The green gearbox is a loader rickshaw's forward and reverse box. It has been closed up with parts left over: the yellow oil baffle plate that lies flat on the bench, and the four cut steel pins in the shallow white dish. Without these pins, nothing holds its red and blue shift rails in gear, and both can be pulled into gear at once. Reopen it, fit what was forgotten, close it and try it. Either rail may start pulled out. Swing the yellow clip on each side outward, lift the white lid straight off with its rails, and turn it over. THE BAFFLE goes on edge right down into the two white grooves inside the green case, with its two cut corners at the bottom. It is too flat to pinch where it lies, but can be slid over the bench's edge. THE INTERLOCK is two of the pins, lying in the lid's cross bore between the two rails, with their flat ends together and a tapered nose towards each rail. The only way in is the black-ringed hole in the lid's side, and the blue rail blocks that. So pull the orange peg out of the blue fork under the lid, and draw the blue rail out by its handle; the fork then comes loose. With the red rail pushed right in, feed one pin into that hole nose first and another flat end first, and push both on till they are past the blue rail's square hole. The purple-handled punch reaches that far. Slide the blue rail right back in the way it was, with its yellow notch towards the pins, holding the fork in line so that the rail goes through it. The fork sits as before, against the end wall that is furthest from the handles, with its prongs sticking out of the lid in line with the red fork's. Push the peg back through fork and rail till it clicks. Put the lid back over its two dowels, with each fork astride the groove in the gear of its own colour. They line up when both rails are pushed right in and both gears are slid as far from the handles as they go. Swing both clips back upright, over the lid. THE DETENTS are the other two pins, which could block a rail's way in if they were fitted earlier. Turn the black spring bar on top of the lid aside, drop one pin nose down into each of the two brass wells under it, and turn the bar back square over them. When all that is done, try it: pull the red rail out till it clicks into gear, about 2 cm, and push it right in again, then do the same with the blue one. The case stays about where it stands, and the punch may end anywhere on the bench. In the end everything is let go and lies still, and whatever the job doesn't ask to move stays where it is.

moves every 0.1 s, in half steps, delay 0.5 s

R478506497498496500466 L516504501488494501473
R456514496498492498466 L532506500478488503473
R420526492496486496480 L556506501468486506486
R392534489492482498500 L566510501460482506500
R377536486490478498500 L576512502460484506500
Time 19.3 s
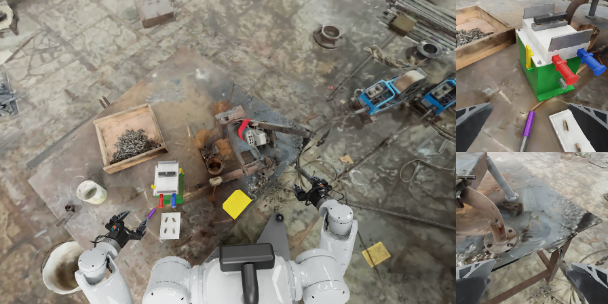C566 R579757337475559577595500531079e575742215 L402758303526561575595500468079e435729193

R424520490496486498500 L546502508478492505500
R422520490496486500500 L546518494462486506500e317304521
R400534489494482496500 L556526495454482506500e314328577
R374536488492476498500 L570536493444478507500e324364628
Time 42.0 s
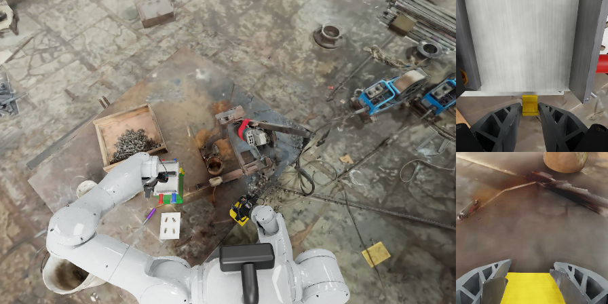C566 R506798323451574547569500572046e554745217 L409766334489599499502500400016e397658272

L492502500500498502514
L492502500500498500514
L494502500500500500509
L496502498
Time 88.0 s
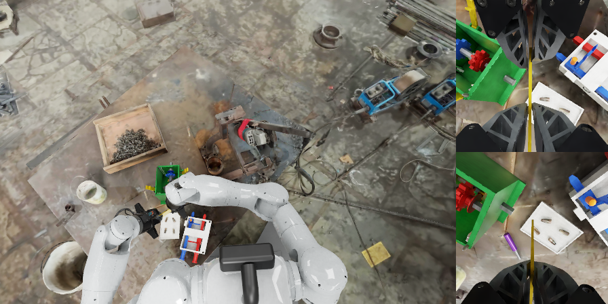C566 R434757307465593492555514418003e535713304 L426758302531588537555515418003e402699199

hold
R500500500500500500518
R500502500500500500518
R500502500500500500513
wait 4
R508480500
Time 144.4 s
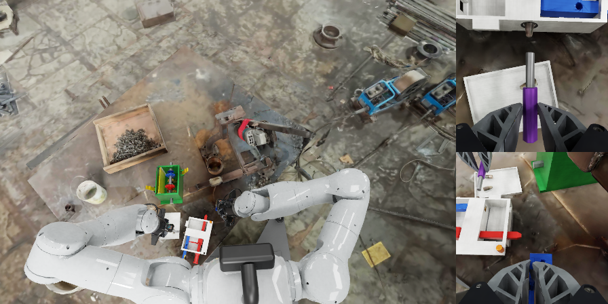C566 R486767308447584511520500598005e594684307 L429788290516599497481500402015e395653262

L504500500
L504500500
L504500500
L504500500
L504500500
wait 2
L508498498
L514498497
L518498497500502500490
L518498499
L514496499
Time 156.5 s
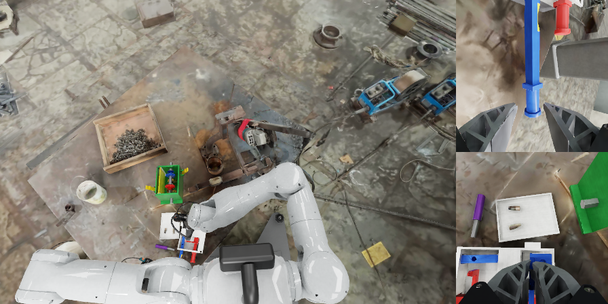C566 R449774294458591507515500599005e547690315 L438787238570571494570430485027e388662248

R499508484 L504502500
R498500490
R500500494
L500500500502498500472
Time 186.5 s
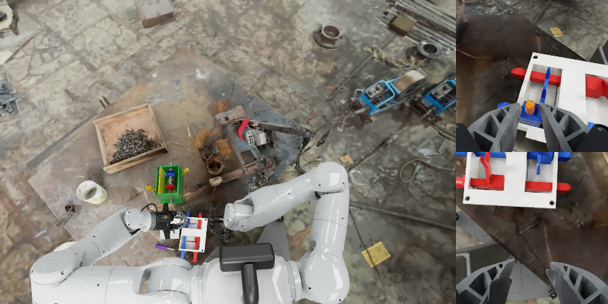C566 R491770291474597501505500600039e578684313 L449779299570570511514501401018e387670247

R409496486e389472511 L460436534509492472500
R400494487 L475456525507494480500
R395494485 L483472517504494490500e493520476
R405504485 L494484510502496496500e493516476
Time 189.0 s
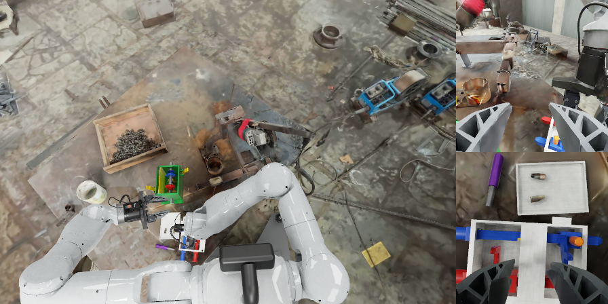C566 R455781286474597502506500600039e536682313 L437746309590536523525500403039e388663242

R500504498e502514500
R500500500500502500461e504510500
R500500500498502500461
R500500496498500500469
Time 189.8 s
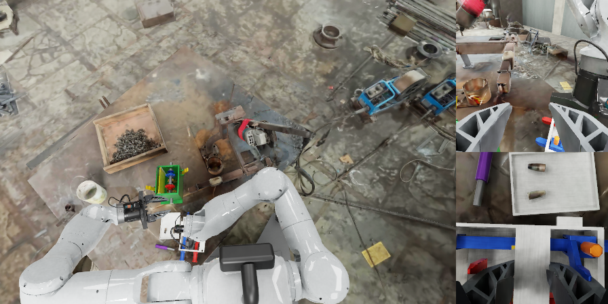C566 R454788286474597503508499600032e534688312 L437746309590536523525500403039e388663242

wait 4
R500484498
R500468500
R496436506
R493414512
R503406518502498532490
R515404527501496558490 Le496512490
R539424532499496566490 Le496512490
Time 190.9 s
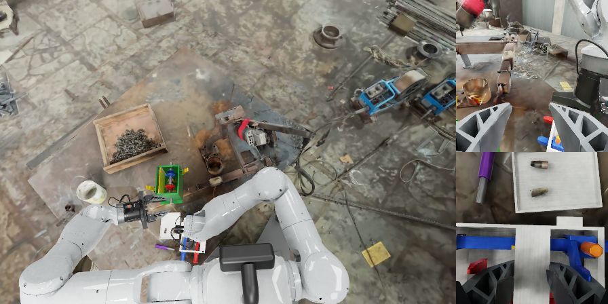C566 R455786284475597501508501600032e536686312 L437746309590536523525500403039e388663242

R537440530499496572490
R545452528497496572490
R547454526497496572490 L502502496
R545454530497498570490 L516498491500506490500
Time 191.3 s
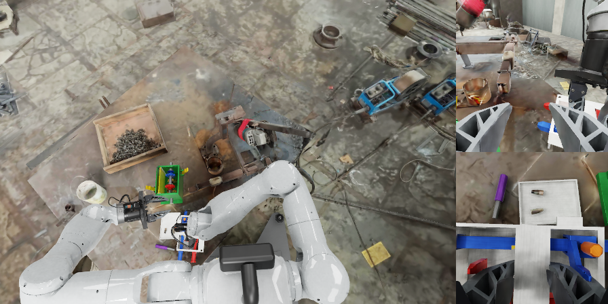C566 R456769287455589501505501600032e550682314 L437746309590536524525501403039e388663242

R545454530497498570490 L533496484503508482500
R542456534499498570490 L551490478505510470500
R540460534499498568490 L568488467506516460500
R533468528497498556490 L564490469506514462500
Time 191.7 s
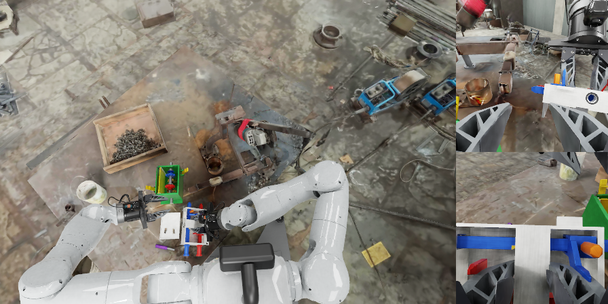C566 R462756292415552497498502600032e583686311 L437746309590536524525501403039e387666241

R525472525500498546490 L553490476506510468500
R515478519500498532490e501550480 L535494486503508480500
R507484512501500520490e505542476 L520498491503504488500
R504486510499502512490 L506498498
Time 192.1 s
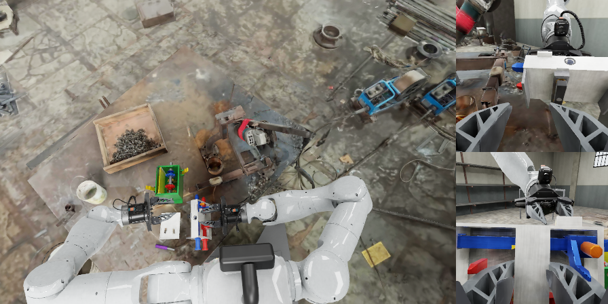C566 R470746297400502493493502600032e598696302 L447744304598516515516500401039e386674240

R502488506502502506490
R500488504
R500486504
R500486506
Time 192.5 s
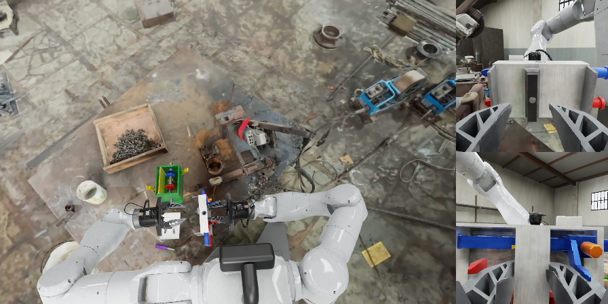C566 R474743300403479491491501600032e598705298 L456742300600499509509501400039e386684240

R500486504
R500486504
R500486504
R500486504
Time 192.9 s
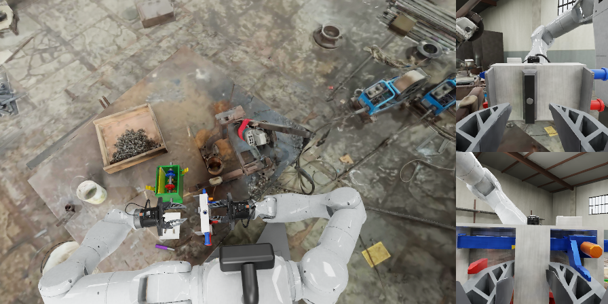C566 R474743300403478491491500600032e598707297 L456742300600498509509501400039e386685240

R500486504
R500490504
R500494502
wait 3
L514502503
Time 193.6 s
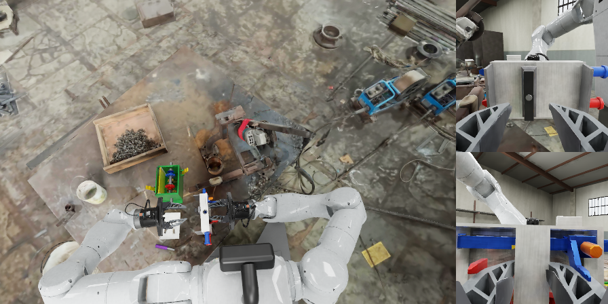C566 R474742301403476491491500600032e599707297 L456742300600498510510501400039e386685240

L528504503
L538500504
L540498504
L542498504
L542500504
L536498504
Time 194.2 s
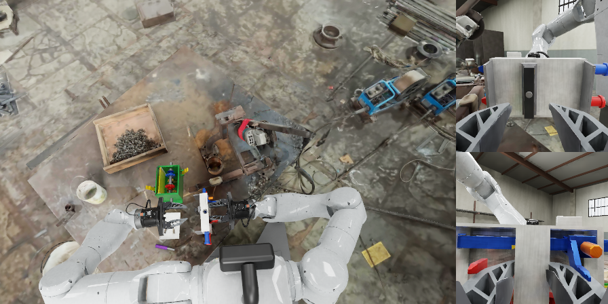C566 R474741301403476491491500600032e599707297 L458743300599499510510500401039e386686240

L528498503
L516498503
L506496502
L502496502500502498460
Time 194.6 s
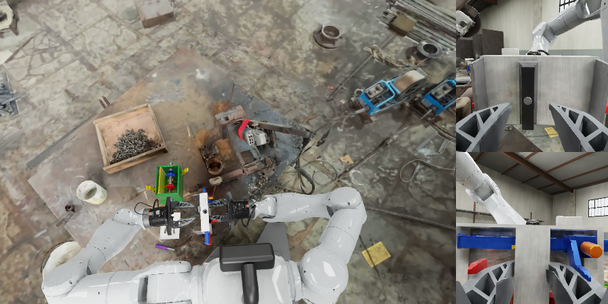C566 R474741301403476491491500600032e599707297 L465744301599499510510500401039e386689240

L502498500500502498460
L500500500502500500476
L500500498502500502479
L502500498500502502479
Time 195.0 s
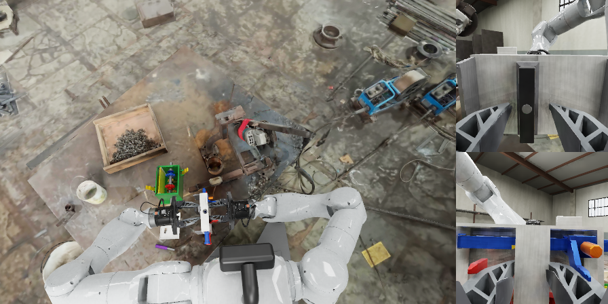C566 R474741301403476491491500600032e599707297 L469744302600498510510500400039e387691240

L502500498500502500479
L500500498
hold
hold
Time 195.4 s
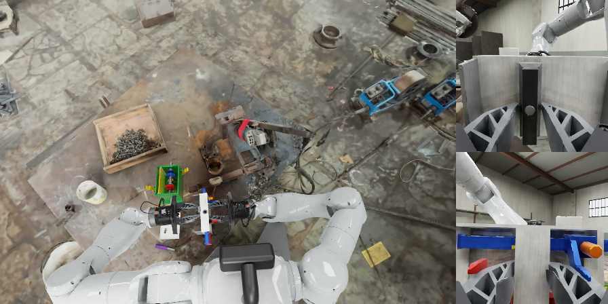C566 R474741300403476491491499600032e599707297 L469743302600497510510501400022e387692240

hold
R500500502498500500514
R500500502498500500511
R500504502500500498509
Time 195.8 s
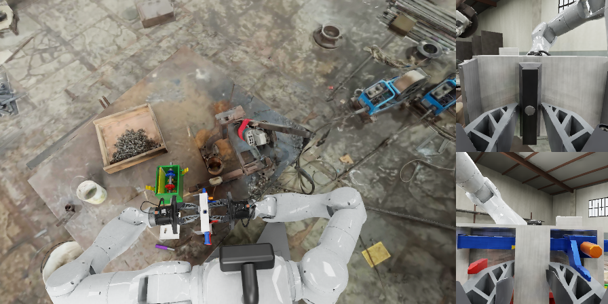C566 R474741300403476491491499600032e599707297 L469743302600497509509501400022e387692240

R500510498 L502494502
R500510498 L502494502
R500510498 L502494502
R520516499 L502494502
R540522502 L502494502
R574530503498502490500 L502496502
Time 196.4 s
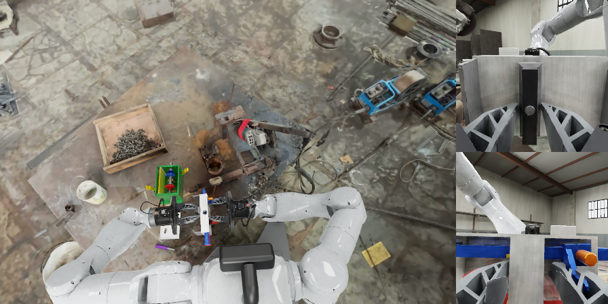C566 R474740301404475491491500600042e599706297 L469744301600498509509500400022e387692240

R598536505499506484500e575482433 L502496504
R604534503500516462500e603452403 L486484499
R598534499499524442500 L472470495
R580514494498522450500 L483458513510494508490
R564508493500518460500 L500448532517488515490
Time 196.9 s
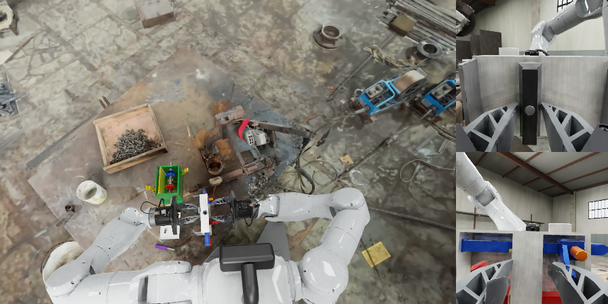C566 R482742301403477491491500600042e605703292 L469744301600498508508500400022e387691240

R542508492499512472500 L502444552517490531490
R528504495499508482500 L495450566514492547490
R514506495498504490500 L464456574505498564490
R506504496 L441464569495502574490
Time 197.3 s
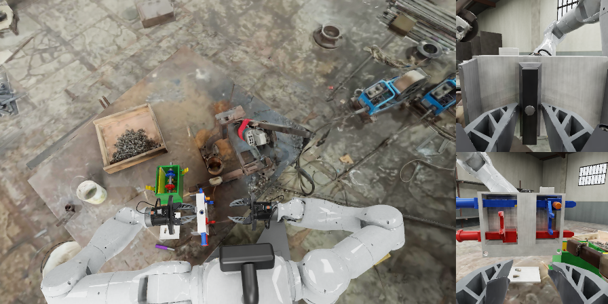C566 R501748302401509505505501600042e621693275 L466739302599500511511503401022e386683240

R502508496 L424470573492502578490
R502508496 L418474574490502576490
R502508494 L416488576488502576490e540412580
R502508494 L418502580488500578490e573376608
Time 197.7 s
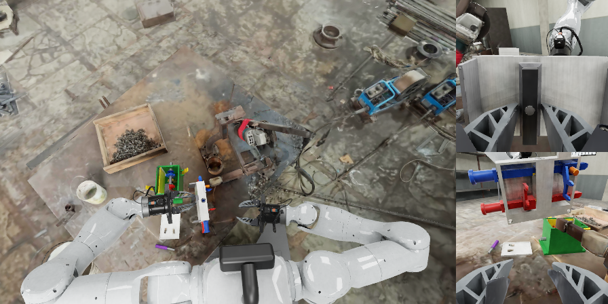C566 R507748302403523512512500599042e626687264 L463731314594532516513512402022e387667241

R502508496 L420530580488498578490
R502510496 L418548582490498576490
R502510496 L433556569493498560490
R502508494 L449556556496498546490
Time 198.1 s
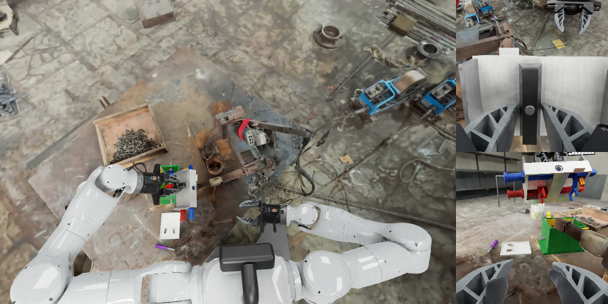C566 R507748302403523512512500599042e627687264 L447727327561578508505507400022e393653248

R502508494 L466556534497498528490
R502508494 L481552523499498514490
R504510496 L487550513502498506490
R504510496 L490550510
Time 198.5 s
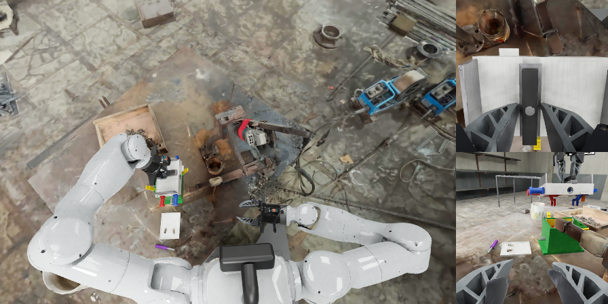C566 R507748302403523512512499599042e627687264 L432735342515599502503501400022e408637269

R502506496 L490540508
R502506496 L490530506
R502506496 L492512510e508502510
R502506496 L489502512e508498506
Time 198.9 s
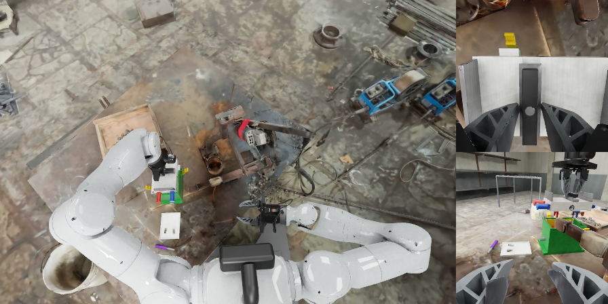C566 R507748301403523512512500599042e627687264 L429746345503600499504499400022e415638279

R502506496 L487496511
R502506498 L487496511
R502504498 L490496510
L490496510
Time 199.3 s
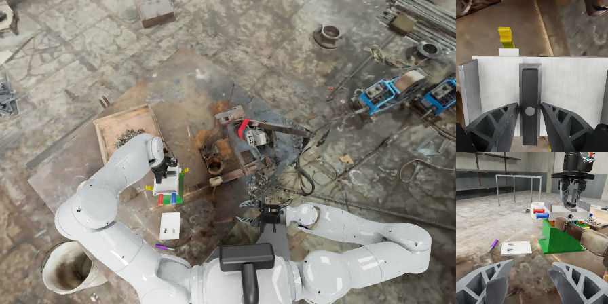C566 R507748301404524512512500599042e627687264 L429754345503600499504499400022e415641283

L490496510
L492496510
L492496510
L492496510
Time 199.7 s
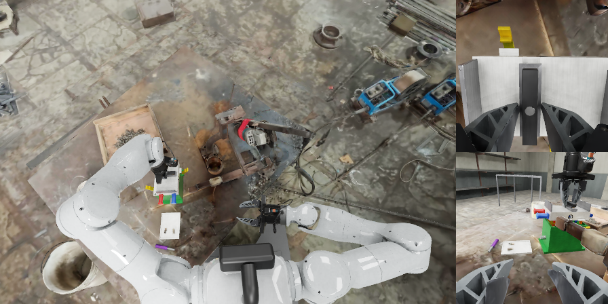C566 R507749301404524511512500599042e627687264 L428754345502600500504500400022e415641283

L492496510
L492496508
L494496506
L494496506
L492496510
L489496512
L489496512502500504490
L489498512
L489498512
L489496512500500504490
L492500510
L494504508
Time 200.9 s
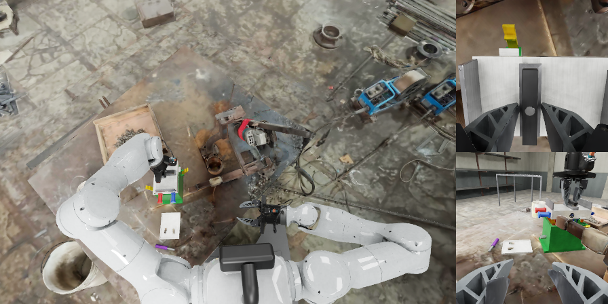C566 R507749301404524511512500599042e627687264 L427753347502600500504500400022e416641283

L494506506
L494506506
L494506506
L494506508
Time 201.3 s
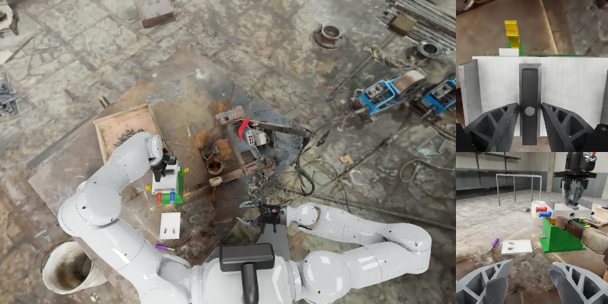C566 R507749301404524511512500599042e627687264 L427753347501600500504500400022e416641284

L494506508
L494506508
L496502508
L496500508
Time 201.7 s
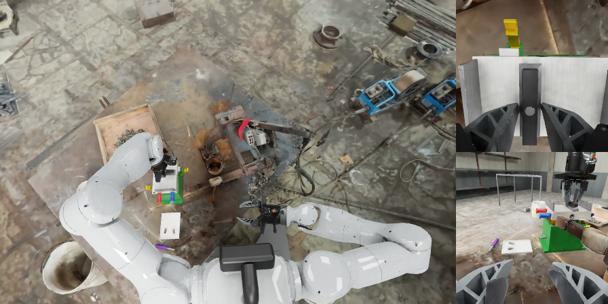C566 R507749301404524511512500599042e627687264 L427755347501600499504499400022e416642285

L494498508
L494498508
L494498508
L494498508
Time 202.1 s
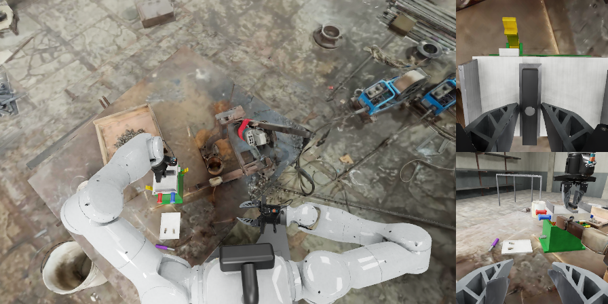C566 R507749301404524511512500599042e627687264 L427756347501600499504499400022e416642286

L494498508
L496498506
L498498504
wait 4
L502502496
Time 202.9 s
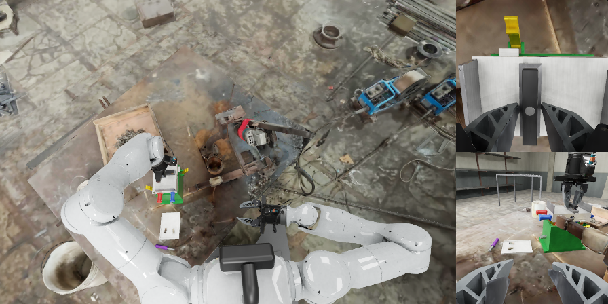C566 R507749301404524511512500599042e627687264 L426756348500600500504500400022e416642286

L504504492
L504502492
L502504494
L500508494
L502512494
L502512494
L500512494
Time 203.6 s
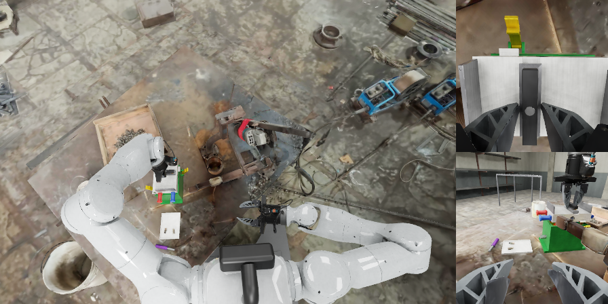C566 R507749301404524511512500599042e627687264 L427757348500600500504500400022e416642286

L500512494
L500514496
L500512498
L498508498
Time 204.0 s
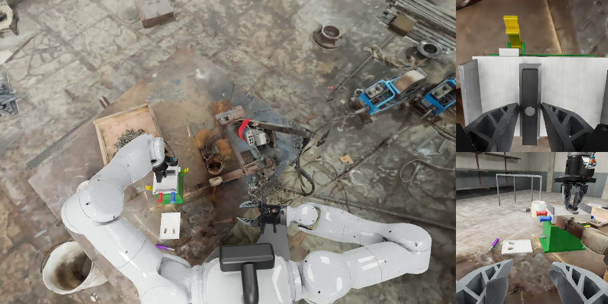C566 R507749301404524511512500599042e627687264 L427758348499600501504501400022e416643286

L498508498
L498510498
L498512500
L500500500
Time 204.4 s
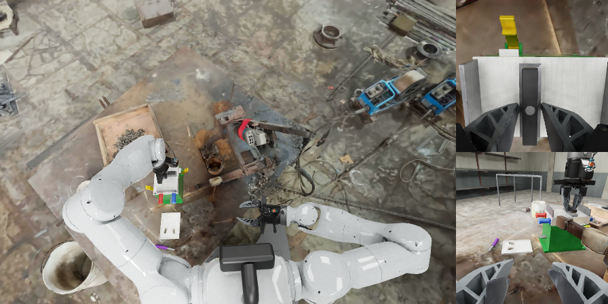C566 R507749301404524511512500599042e627687264 L427760347500600500504500400022e416643287

hold
hold
hold
L500502500500500500514
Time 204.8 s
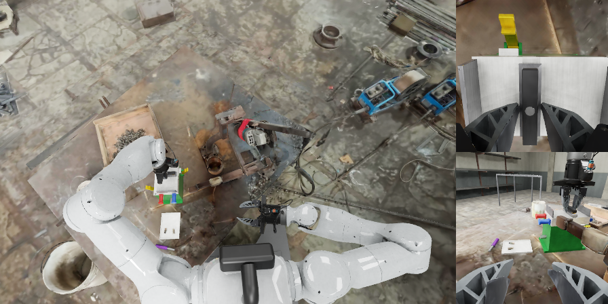C566 R507749301404524511512500599042e627687264 L427760347500600500504500400022e416644287

L500502500500500500511
L500502500500500500508
L500504492
L500504492
L500504492
L500484492
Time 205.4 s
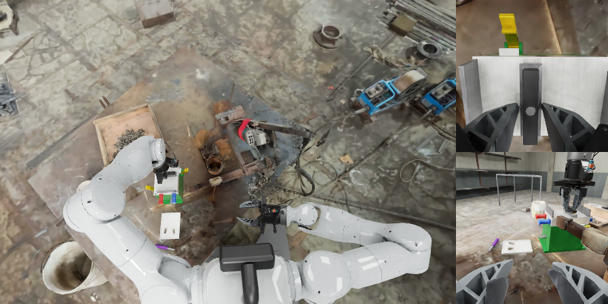C566 R507749301404524511512500599042e627687264 L427760348499600501504501400032e416644287

L500466492
L520464499498500496473
L540472504498500492473
L573490515499500486487
L597504525499500482500
L595528519499500484500
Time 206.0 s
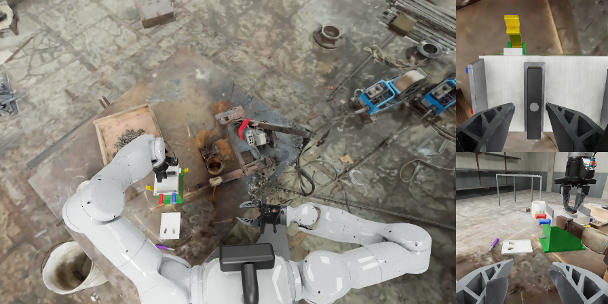C566 R507749301404524511512500599042e627687264 L427756349499600501504501400032e417643286

L581542516499500488500
L554558505496500492500
L534568500
L514560493
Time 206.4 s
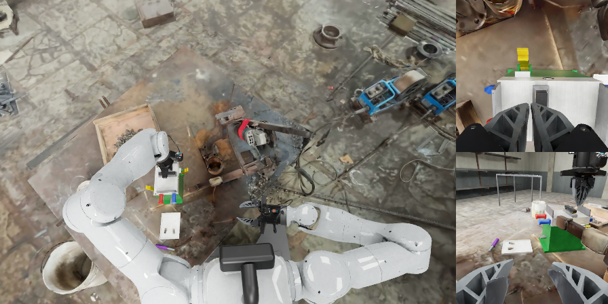C566 R507749301404524511512500599042e627687264 L440752352508600501505501400001e419642288

L508546492
L490522494e506506506
L478504491e498494496
L464492494
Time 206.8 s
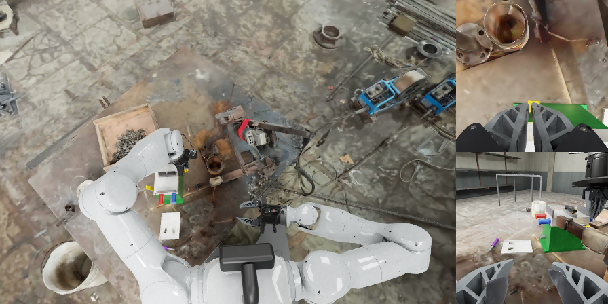C566 R507749301404524511512500599042e627687264 L451760356514599502505501400001e422647294

L460490492
L462496492
L472500493
L484502493
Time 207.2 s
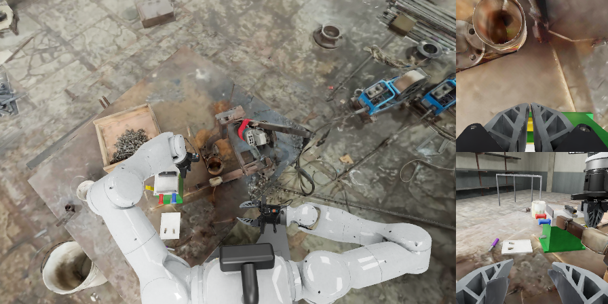C566 R507749301404524511512500599042e627687264 L451767356514599501504501400001e423651297

L492504494
L504498492
L514494493
L512464493
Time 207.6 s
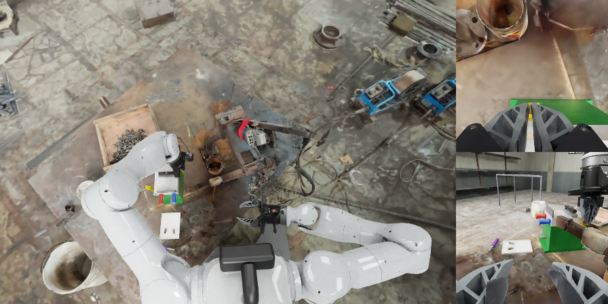C566 R507749301404524511512500599042e627687264 L445765356514599501504501400001e422650295

L504438490
L477442485500500502500
L453460472500500506500
L424484452497500512500
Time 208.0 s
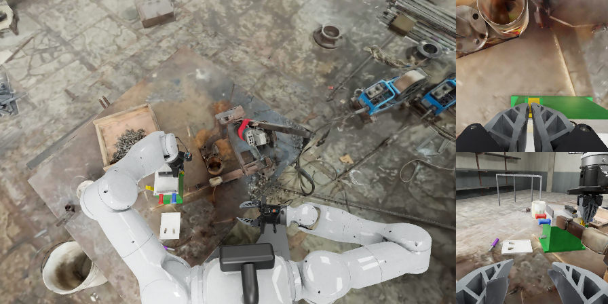C566 R507749301404524511512500599042e627687264 L445764356514599502505501400001e421648294

L405496443495500514500
L395506437495498514500
L395506437497498514500
L401506437497498514500e484480461
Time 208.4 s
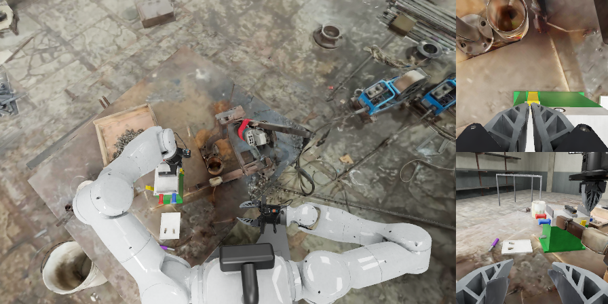C566 R507749301404524511512500599042e627687264 L441753354511599502504502400001e420643289

L403508439497498514500e490482467
L420528452496500510500
L444548463496498506500
L467564476
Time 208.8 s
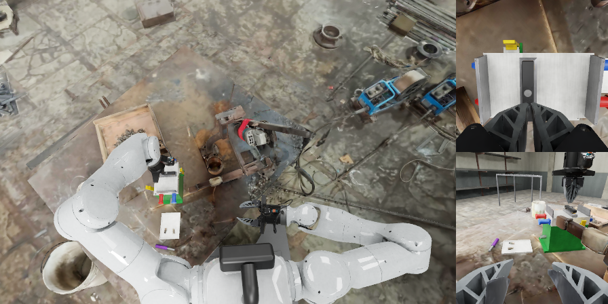C566 R507749301404524511512500599042e627687264 L420752344499600501504501400001e415639281

L481572483
L497558488
L507540488
L520516493
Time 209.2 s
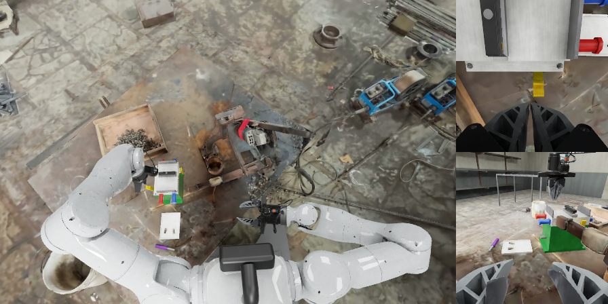C566 R507749301404524511512500599042e627687264 L404756336491600501504502400001e412638277

L530500493
L538494494
L542494494
L536498492
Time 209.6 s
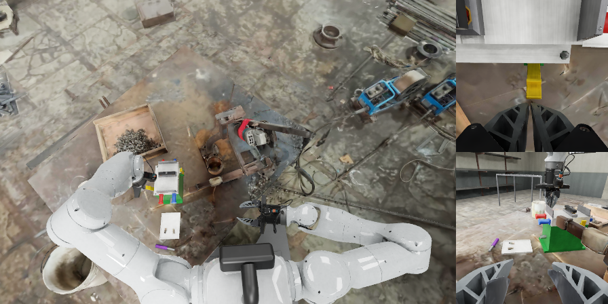C566 R507749301404524511512500599042e627687264 L402766335491600501504501400001e411642280

L530500491
L518502491
L510504492
L498504492
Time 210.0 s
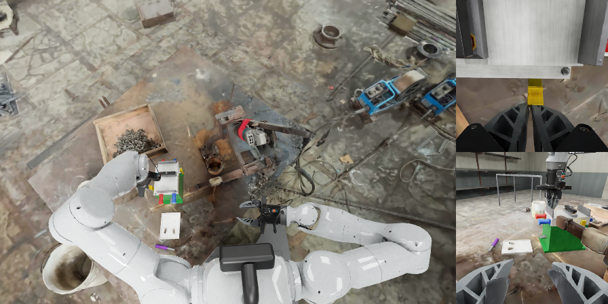C566 R507749301404524511512500599042e627687264 L407765335490600501505501400001e412642281

L490504492
L488504491
L488504489
L494504490
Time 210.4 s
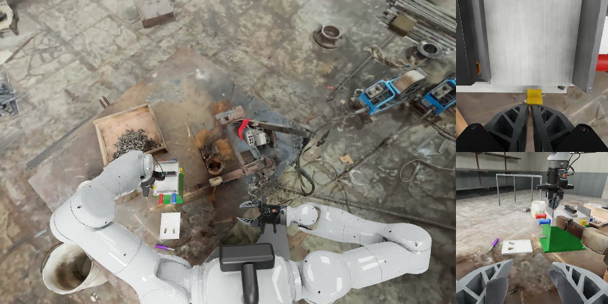C566 R507749301404524511512500599042e627687264 L410765335490600500505501400001e413641281

L498504492
L500504492
L500504492
L500504492
